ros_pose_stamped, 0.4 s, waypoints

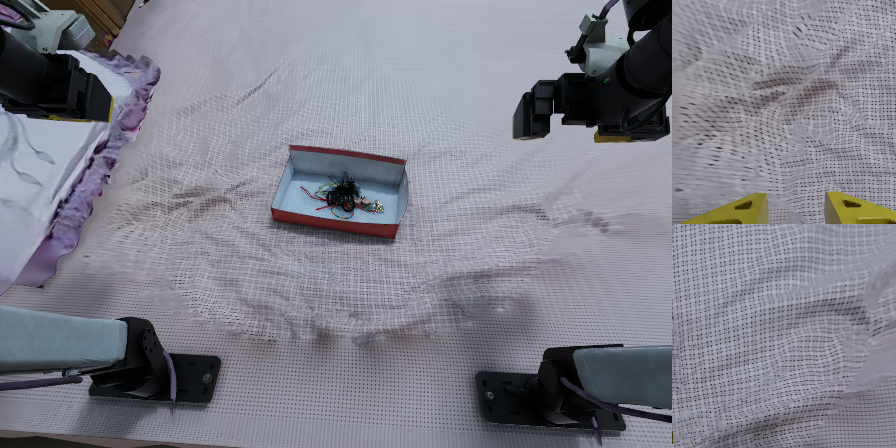R 300 -298 273, 46 -7 -89, -8 -100 4, 94. L 278 361 310, 48 2 -87, 1 -100 -2, 22. Camera -69 -5 548, 59 6 -81, 6 -100 -3
right_pose: {position: {x: 0.2997, y: -0.2983, z: 0.2731}, orientation: {x: 0.971, y: -0.033, z: 0.235, w: 0.029}}
right_gripper: {position: 0.0935}
left_pose: {position: {x: 0.2784, y: 0.3607, z: 0.3101}, orientation: {x: -0.968, y: -0.002, z: -0.250, w: 0.009}}
left_gripper: {position: 0.0224}

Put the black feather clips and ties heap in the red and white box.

right_pose: {position: {x: 0.2828, y: -0.3310, z: 0.3001}, orientation: {x: 0.968, y: -0.003, z: 0.253, w: 0.010}}
right_gripper: {position: 0.0942}
left_pose: {position: {x: 0.2787, y: 0.3604, z: 0.3092}, orientation: {x: -0.968, y: 0.002, z: -0.250, w: 0.009}}
left_gripper: {position: 0.0228}
